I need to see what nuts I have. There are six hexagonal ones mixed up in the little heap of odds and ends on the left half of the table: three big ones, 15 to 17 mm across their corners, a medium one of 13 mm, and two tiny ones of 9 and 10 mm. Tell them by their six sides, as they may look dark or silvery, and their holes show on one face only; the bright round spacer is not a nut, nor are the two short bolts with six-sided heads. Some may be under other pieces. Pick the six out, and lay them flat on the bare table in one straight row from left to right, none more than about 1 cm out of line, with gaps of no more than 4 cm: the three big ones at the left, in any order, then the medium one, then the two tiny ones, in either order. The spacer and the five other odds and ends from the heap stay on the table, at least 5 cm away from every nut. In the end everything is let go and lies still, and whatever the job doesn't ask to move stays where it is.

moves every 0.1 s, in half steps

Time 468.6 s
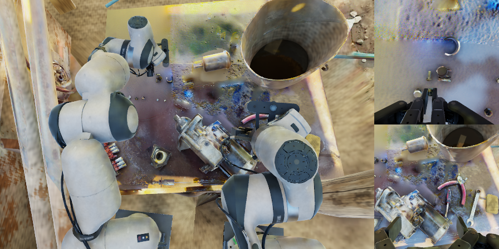C571 R549692309504590543600500491089e559637161 L453780408499600500511500401012e442654304

L496486406498458497490
L497486420501466497490
L494484412503468496490
L493482405505466497490
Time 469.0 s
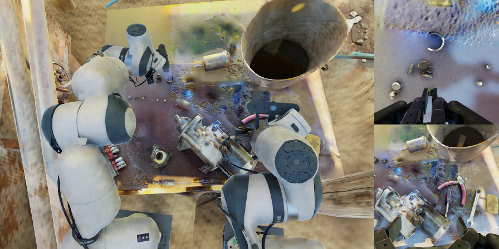C571 R549692309504590543600500491089e559637161 L452780399498600498523498403012e442649300

L495482409505468497490
L494482403505464497490
L495480404504462495490
L496480418505466497490
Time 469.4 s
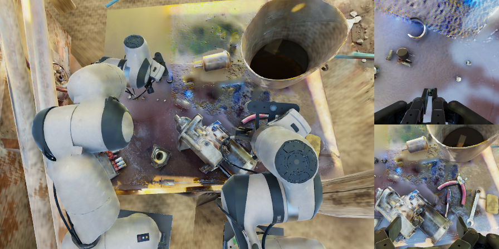C571 R549692309504590543600500491089e559637161 L451781386499600498537498407012e442641295

L497484429505464497490
L498490439505460497490
L502492458505466497490
L505498472505464497490
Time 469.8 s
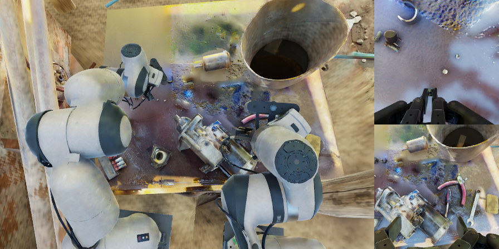C571 R549692309504590543600500491089e559637161 L450781378499600498550498414012e442637291

L508502486505462497490
L508508493505468497490
L510510497506478499490
L509510500505484497490
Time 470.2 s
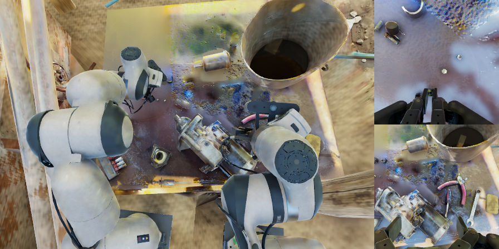C571 R549692309504590543600500491089e559637161 L449783376499600498559499419012e443637291

L510514501503488498490
L509518504503490498490
L508516507505490497490
L509516509505492497490
